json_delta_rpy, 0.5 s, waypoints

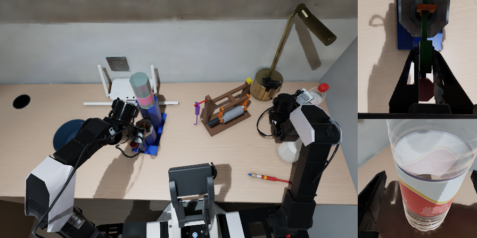R 398 -522 94, 38 -91 -18, -92 -39 0, 86. L 326 163 170, 41 -14 -90, -31 -95 1, 11. Camera 1 15 851, 47 -1 -88, -12 -99 -5

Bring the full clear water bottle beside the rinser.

{"right": {"position": {"x": 2.8, "y": -3.0, "z": -0.4}, "rotation": {"roll": 0.0, "pitch": 0.0, "yaw": 0.3}, "grip": 0.45}, "left": {"position": {"x": 0.5, "y": 0.1, "z": -5.9}, "rotation": {"roll": -0.2, "pitch": -1.9, "yaw": 0.0}, "grip": 0.00}}
